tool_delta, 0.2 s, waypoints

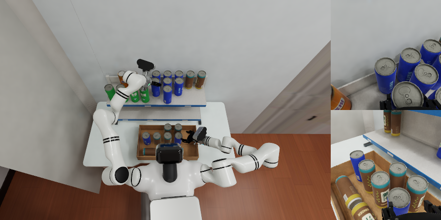R 140 1137 466, -61 66 45, 60 0 80, 62. L -66 854 711, 27 77 57, 91 0 -42, 57. Camera 1319, 0 86 51, 100 0 0

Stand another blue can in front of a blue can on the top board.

R489491501500500501501 L503497512500501500459
